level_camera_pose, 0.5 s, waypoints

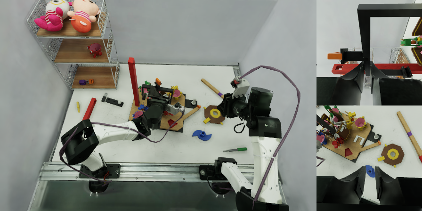R 302 658 390, -30 56 77, 95 8 30, 20. L -5 682 495, 17 1 99, -2 100 0, 12. Camera 953, 2 86 51, 100 -3 0
R575664347470556577595508530020 L499671374517501599498600500012

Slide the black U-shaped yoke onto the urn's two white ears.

R575664347470556577595508531020 L499675373517499599501600501000
